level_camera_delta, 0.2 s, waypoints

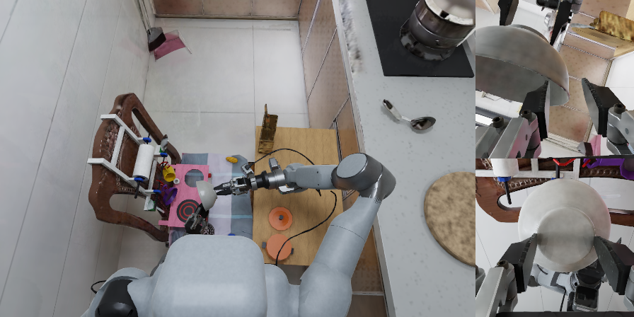R -67 1055 339, -97 7 -22, 8 100 -2, 55. L -112 1109 307, 40 -7 91, 37 92 -9, 29. Camera 1420, 1 91 41, 100 -1 0

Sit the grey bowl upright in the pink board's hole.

R500500500500500500459 L503500507500500500501
